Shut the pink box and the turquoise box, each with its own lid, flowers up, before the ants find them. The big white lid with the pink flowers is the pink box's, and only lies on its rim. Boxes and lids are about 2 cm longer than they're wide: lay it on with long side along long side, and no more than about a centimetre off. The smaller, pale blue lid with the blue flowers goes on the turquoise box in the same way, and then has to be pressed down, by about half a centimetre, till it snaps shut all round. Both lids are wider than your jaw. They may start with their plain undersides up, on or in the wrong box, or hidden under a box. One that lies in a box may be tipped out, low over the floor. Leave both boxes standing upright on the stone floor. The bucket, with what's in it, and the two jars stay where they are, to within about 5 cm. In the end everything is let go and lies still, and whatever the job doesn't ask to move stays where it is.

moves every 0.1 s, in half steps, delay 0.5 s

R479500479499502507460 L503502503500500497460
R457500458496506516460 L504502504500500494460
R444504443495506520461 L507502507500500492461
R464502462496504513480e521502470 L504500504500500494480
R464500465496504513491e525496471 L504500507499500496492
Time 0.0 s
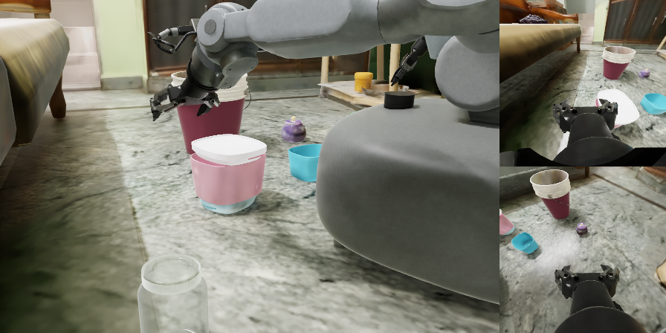C518 R621557644447584514527501596097e674495544 L460551485457557570585500552097e564495380

R464502457496504513500 L506500506500500494500
R446502444495506517500 L506498508501500493500e482494490
R466504461494504511500 L503500506e480490486
R463500464496504513500e505506469 L503502503499500496500
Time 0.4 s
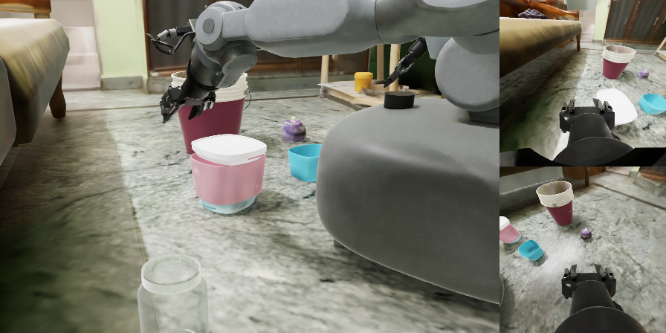C518 R612557636438577514531507595051e674498537 L461552485459560569585497553050e563495380

R456498457496506516500e505508458 L510506504499500493500
R448506438495506517500 L506504506499500493500
R464502459497504511500 L504500507
R464500462494504511500 L504498507501502496500e481490487
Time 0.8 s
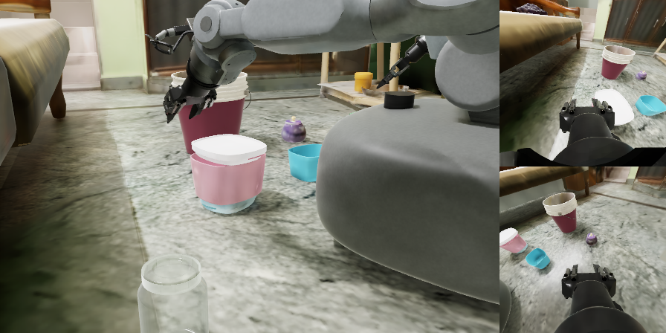C518 R604557628433573513532513594049e675500530 L462552486461561569584493553048e561495380

R457498458494506514500 L507502507500500494500e476488485
R446502444495506517500 L506506500497500492500
R466502461496504510500e494506463 L509506503499500493500
R466500464496504510500e495504468 L501500504500500497500
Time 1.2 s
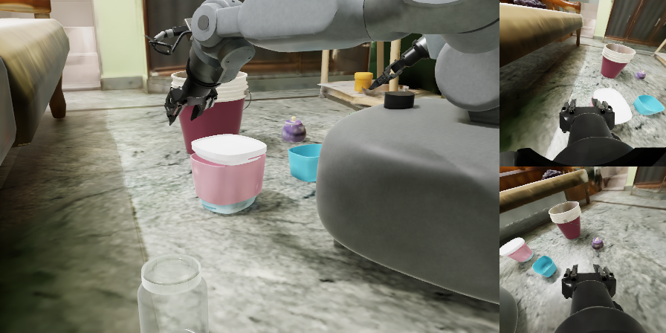C518 R596557620426566515534518592049e673503521 L463553487464563568584490554048e559495379

R457500455494504509500 L504504504500500494500e480490489
R443502441493506513500 L507504507500500492500e473486485
R461500459494504509500 L503504500
R464502459494504506500e498500470 L504504501499500496500
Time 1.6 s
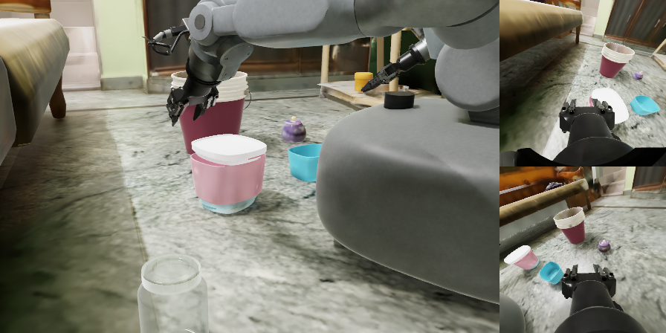C518 R588556612421559515536525590049e670506513 L464553488467565568583486554048e555493377

R456500457494504506500e502498466 L506504503499500493500
R443502438492504509500 L506504506499500493500e469484486
R461500459496502507500 L501502504e464476476
R463500458494502506500e508494477 L503506500499500496500
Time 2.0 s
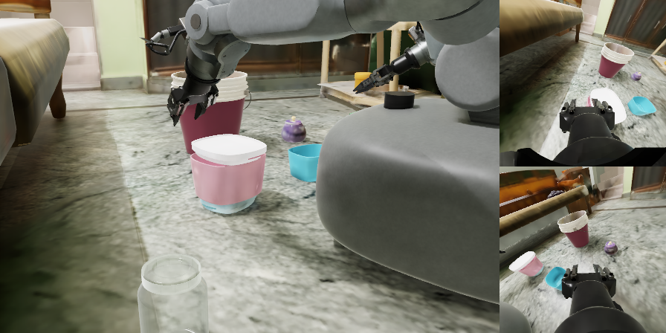C518 R580557604418555516537530588049e667507506 L465553489469566568583483554048e552492376

R457500455493504504500e514492474 L509508503499500493500
R446502438492502503500 L507506504499500493500e470482488
R461498459 L504502504e462472479
R461498459494504503500e513492484 L503504500499500496500
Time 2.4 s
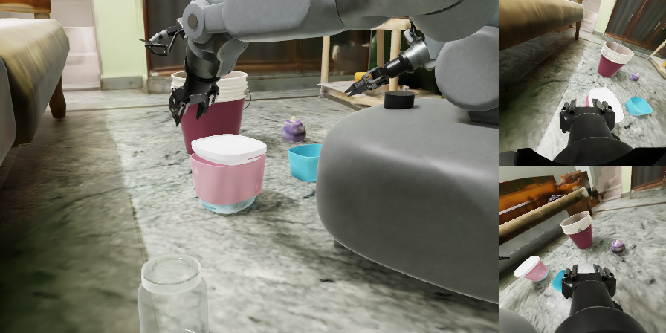C518 R572557596416552517539535585049e666507499 L466553490472568568582480554048e548490375

R459502454493506501500e517490483 L510508501499500493500
R446504435492502500500 L506506503499500493500e467480490
R463498461 L503502503e460470483
R461496459494502500500e507496493 L500504500499500496500
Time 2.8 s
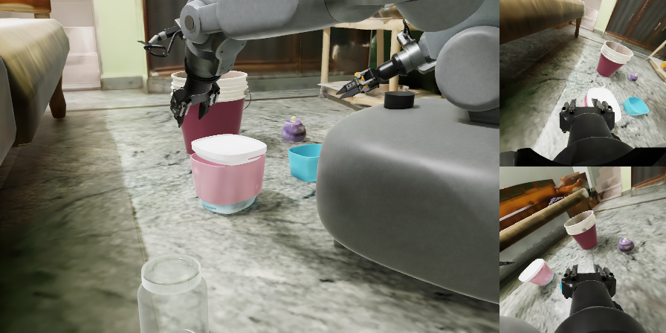C518 R564556588415550517540539583049e666506494 L466554490474569568581477554048e544488373

R459502454493504499500e510494493 L507506504499500493500
R444500434490500499500 L507506504499500493500e466478495
R463498458494500500500 L503502503e459468488
R460496461494502500500e503498497 L501506499499500496500
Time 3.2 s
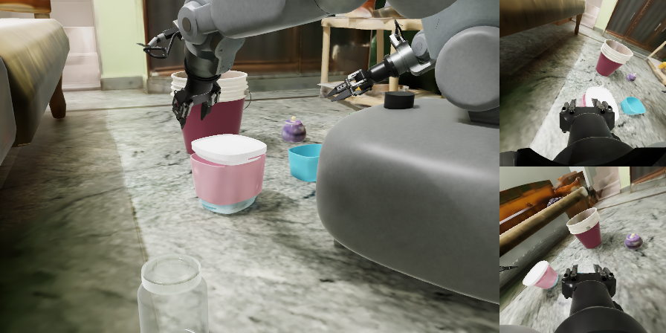C518 R556556580416550518543543580049e666505490 L468554491477570567580474555048e538484371

R456502457493504496500e501500499 L507508504499500493500
R446500435490500496500 L506506506499498493500e465476496
R463496458493500499500 L503502503e457464492
R459494462493502499500 L503504497499502496500
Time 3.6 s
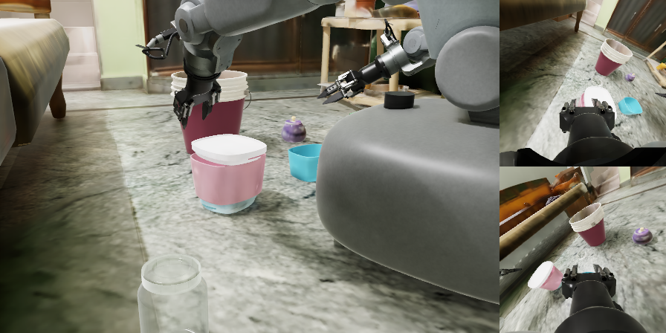C518 R548557572416552517545546576049e666505487 L469555492480572567578471555048e533481370

R454498458493504496500e500504511 L507506504499502493500
R439492440490504499500e512504531 L504504504497500492500
R463496458 L503502503e460468498
R463498458496498496500 L503502503500498494500e452456495
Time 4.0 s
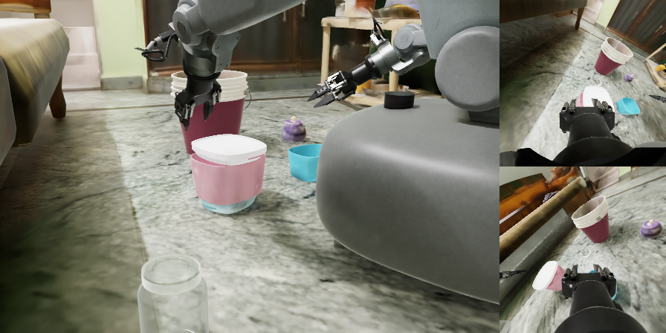C518 R540557563418555516548549573049e664505486 L470556492482573566576468556048e528477369

R457500455493502493500e493510530 L504508499497500494500
R441494440490502496500e486512534 L506508503499500493500
R464496459494498497500 L501504501e470474502
R464498459494498497500 L503502503501500496500e462466502
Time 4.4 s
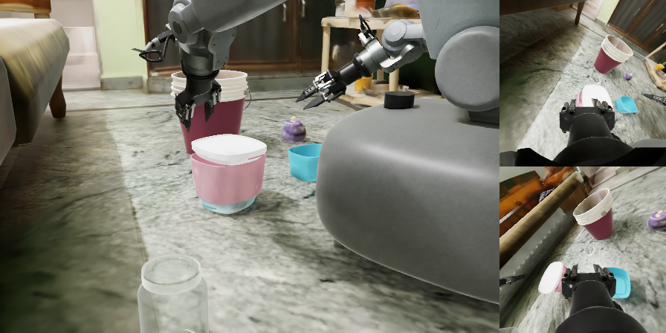C518 R532557555420558516551552568049e663506488 L471556494486574566575464556048e523474369

R457504455493502493500e468512507 L504506501497500494500
R440498438489504494500e458514509 L507506504499500493500
R460498458494500497500 L501502504e472476506
R461498457491500497500 L504504501500500494500e466468506
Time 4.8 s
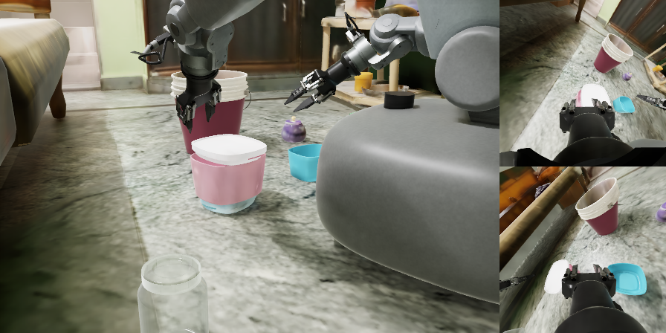C518 R524557547423562514555553565049e661508492 L472557494489574566573461556048e517470369

R456502454491504494500 L503506500497500494500
R444496443490502496500e452510500 L506506503499500493500
R461498457491500497500e476510524 L503502503e479482507
R471500469494500497500 L503502503499498496500e475476506
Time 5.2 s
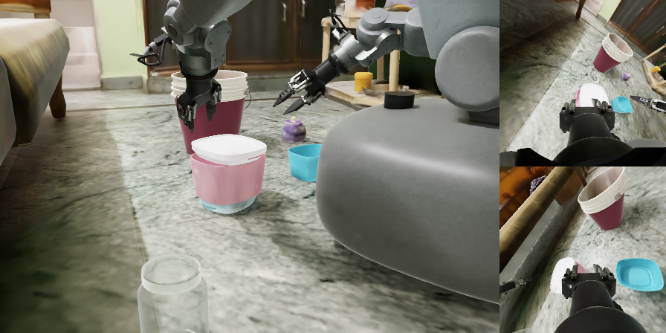C518 R516557539426566513558554561049e655509493 L473557495492575566571458556048e513466370

R477506472496502496500 L501504499499500496500
R471500469e479506521 L504504501
R476498476497500497500e486506531
R484504482 L501500501500500497500e482482507
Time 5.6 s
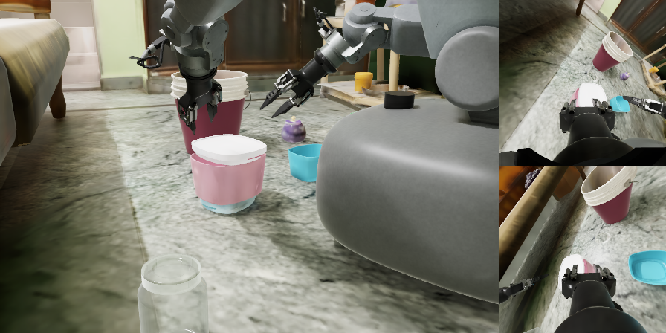C518 R508557531428569510561555556049e648511492 L474558496495575565569455556048e509463371

R487502485499500499500 Le479478507
R490504485e495504531 L499502499
R489500486496500499500e496504544 L503502500
R493504490 L501502501500498497500
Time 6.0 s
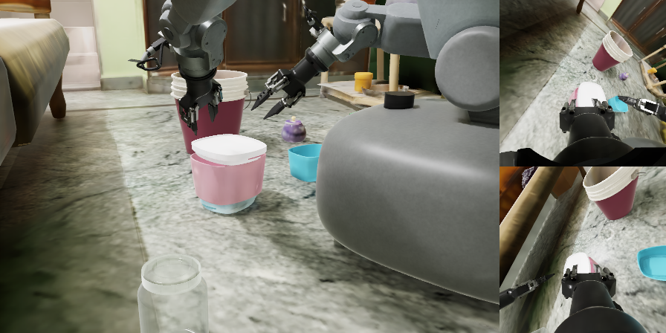C518 R503558527430571510564555554049e644512495 L474558496497576565569454557048e506460372

R493504490
R494502492e496502538 L500500500e480480509
R494500494e498502537 Le482480507
hold
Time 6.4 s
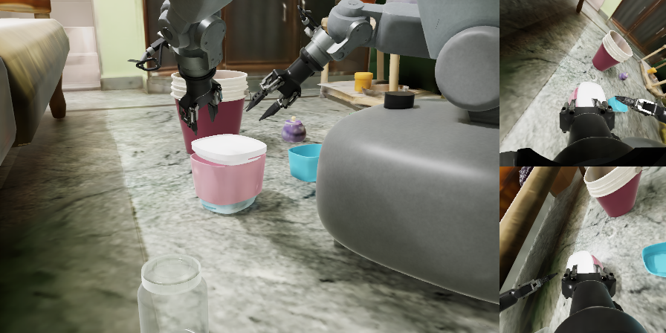C518 R501558524431572508564556552049e642513500 L475558496497576565568454557048e504458372

R503506497
hold
hold
hold
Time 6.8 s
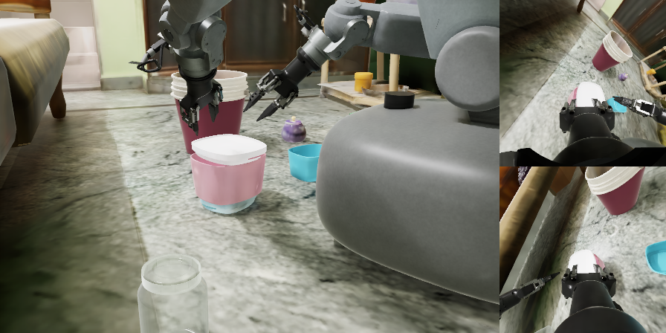C518 R499557523431572508564556552049e642513504 L474558496498576565568453557048e503457373

hold
hold
hold
hold
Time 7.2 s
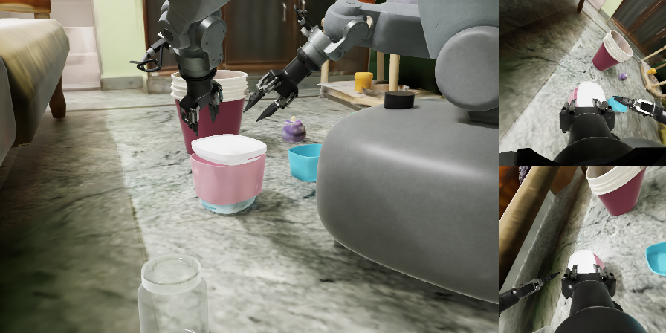C518 R500558522431572508564556552049e642513506 L475558496498576565567453557048e502457373

R500528503 L499526518
R500554506 L498550534
R504550504 L500544525
R501538501e501498554 L496536510
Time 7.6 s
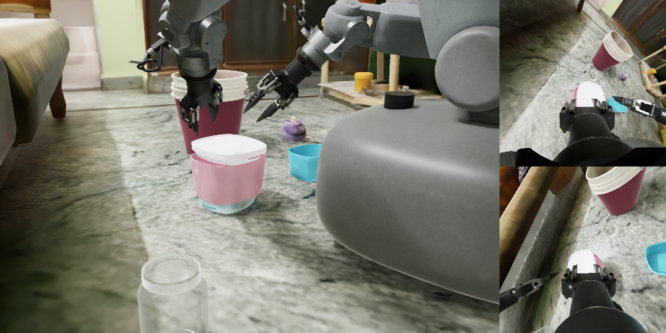C518 R500558522431572508564556553049e642513506 L475558496498576565567453557048e502458374

R497532500499500499500e499498564 L496538507e492516520
R506542503 L503544506e490514521
R504540499 L500540500
R489522489e486498528 L510524507
R476506482e475498531 L523510517
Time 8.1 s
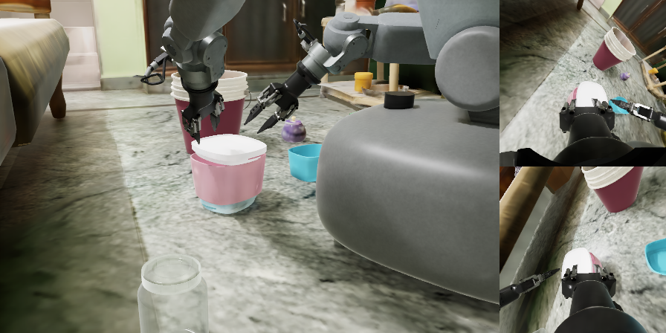C518 R499566523431571508564557551049e643513509 L474566501497576565568454557048e503465378

R474498478 L524502521
R481502479 L524500518
R483494483e482498521 L516496513e490496507
R484490487e483496531 L514492511e489492506
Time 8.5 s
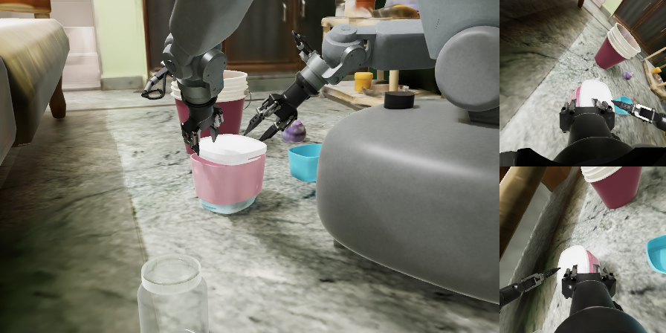C518 R499573523432573508565556551049e642513516 L475573502498576565567453558048e503468380

R490472490 L513476507
R494460489 L516460510
R490462490 L513468510
R490478493e496498516 L513486507
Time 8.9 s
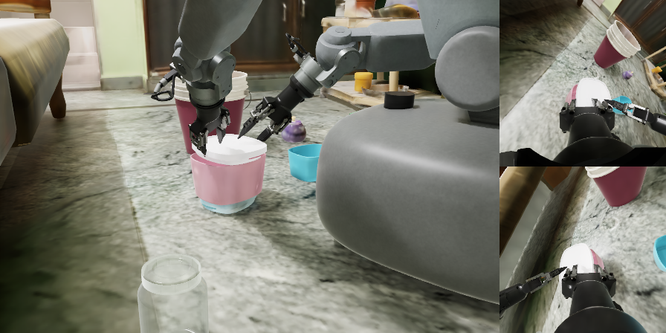C518 R495573520432573508566555551049e638513520 L478573505497576565567454558048e503469381

R491488492e496498516 L516498504
R491488492 L514498506
R493490490 L514498506
R493490490 L514498506
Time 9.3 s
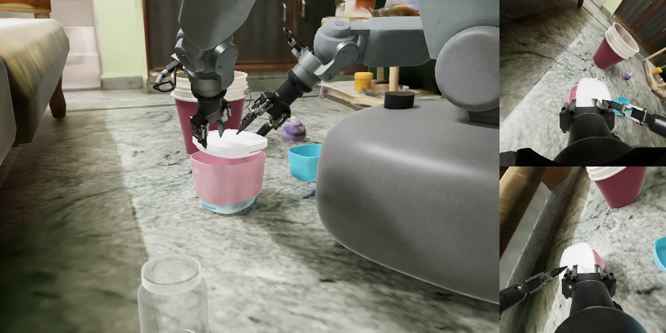C518 R495569520433573509566554552049e637512524 L478568505496577564567455558048e501467381

R493490490 L513498507
R494492492 L513498507
R494492492 L513498507
R494492492 L513498507
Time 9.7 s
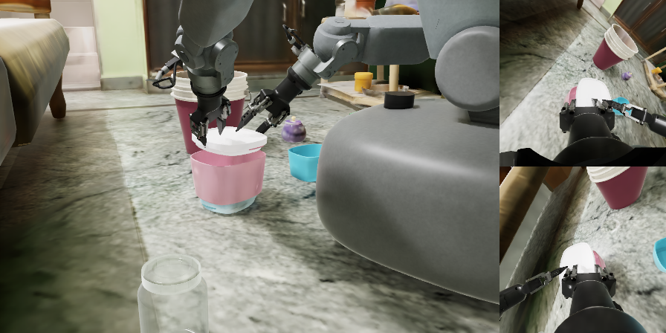C518 R495569520433573509566554552049e637512526 L478568505496577564567455558049e501467381

R494492492 L513498507
R494492492 L513498507
R494492492 L513498507
R494492492 L513498507
R494494492 L513498507
R494494492 L513498507
R494494492 L513498507
R499482518499496501500 L519486532501500496500
R505470547499494501500 L525474558501498496500
R500468548 L523470556
R503480548500496503500 L525482558503498497500
R506490554497492503500e515482559 L526494565501494499500
R506490562500494503500e513478564 L528490569504496499500e495532540
R508496561501494501500 L532496565503496497500e493528544
R510504558499492501500 L528502569501494499500
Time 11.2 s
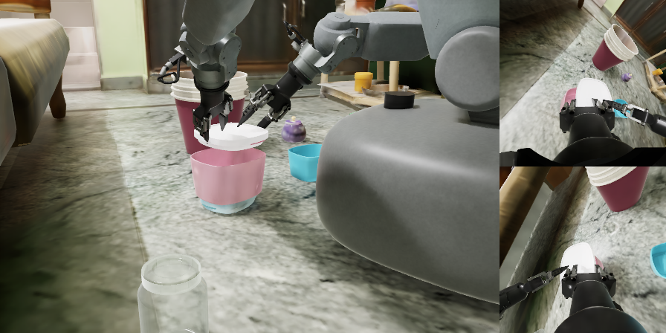C518 R496565527433573508565554554049e638510531 L480565512496577564566454559049e501470384

R509506565499492501500 L530502572503494497500
R509504565500492500500 L530504572503496497500
R509502565499492501500 L529506573503494497500
R509502562499494501500e508468558 L528504569503494497500
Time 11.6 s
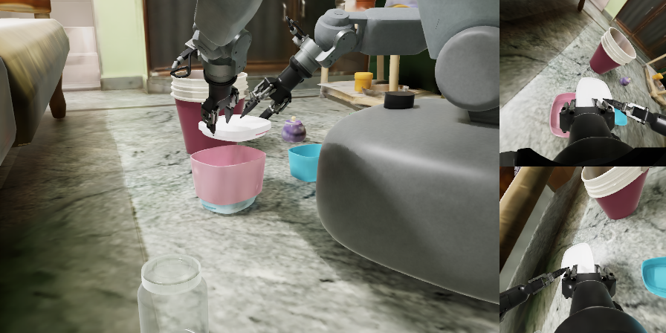C518 R498564537432573504562555556049e641507540 L482565522492577563563455563049e502477391

R509504562499494501500e505464561 L529506570501496496500e505530561
R511508564500490500500 L526508573501494499500e506530565
R512512556499492499500 L528506569501494499500
R510518555497494500500 L528514566501496499500
